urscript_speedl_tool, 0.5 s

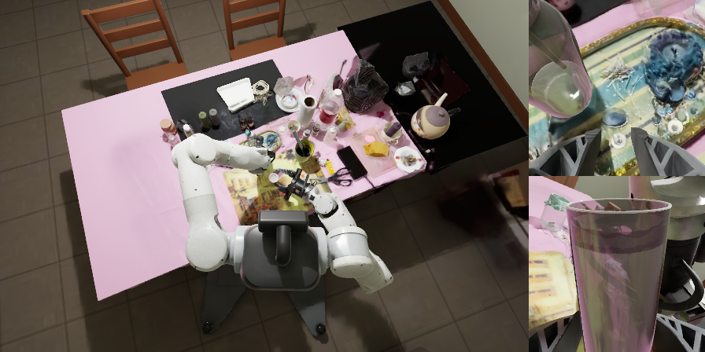R 69 1172 388, -81 23 55, 38 -50 78, 43. L -7 1239 534, 5 84 54, 100 0 -10, 22. Camera 1272, 1 95 31, 100 -1 0

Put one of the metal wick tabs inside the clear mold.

speedl(in_tool([0.000, 0.000, 0.000, 0.00, 0.00, 0.00]), a=5) # right
rq_move(174) # right
speedl(in_tool([-0.010, 0.001, 0.016, 0.00, 0.00, 0.00]), a=5) # left
rq_move(185) # left
